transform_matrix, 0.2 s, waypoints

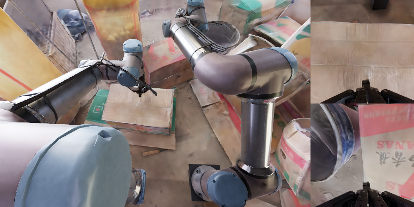R 923 -198 356, 48 -11 -87, -35 88 -31, 0. L 447 112 283, -16 1 -99, 8 100 0, 1. Camera 82 0 945, 42 3 -91, 3 -100 -1
right matrix: -0.802 -0.353 0.482 0.923 -0.457 0.882 -0.115 -0.198 -0.385 -0.312 -0.868 0.356; gripper: 0.000
left matrix: -0.983 0.080 -0.164 0.447 0.079 0.997 0.014 0.112 0.164 0.001 -0.986 0.283; gripper: 0.001

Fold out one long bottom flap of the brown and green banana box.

right matrix: -0.788 -0.374 0.490 0.941 -0.470 0.879 -0.084 -0.181 -0.399 -0.297 -0.868 0.348
left matrix: -0.984 0.078 -0.163 0.447 0.077 0.997 0.014 0.113 0.164 0.001 -0.987 0.283; gripper: 0.000
